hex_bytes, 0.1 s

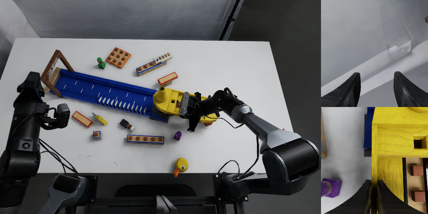R 112 757 278, -48 87 10, 24 2 97, 6. L -324 459 259, -18 14 97, -45 87 -21, 38. Camera 851, 2 92 38, 100 -2 0

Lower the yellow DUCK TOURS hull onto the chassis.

7F27FD813800800800FFF800800800800800800A13
